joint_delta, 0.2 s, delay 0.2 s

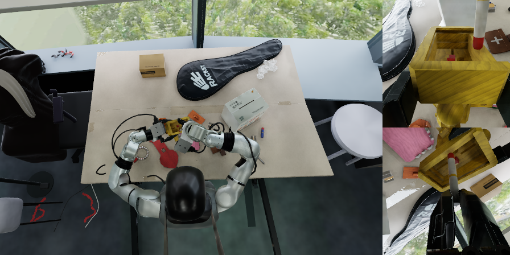R joints -110 -53 62 -16 1 13 81, 291 -4 231, 42 23 -88, 35 85 39, 8. L joints -42 57 -14 -13 -37 29 -49, 314 52 161, 33 -88 -35, -94 -27 -23, 62. Camera 3 -15 1039, 33 -2 -94, -6 -100 0

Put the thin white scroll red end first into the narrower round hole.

R463505566504510524446492 L502499502498501500500459
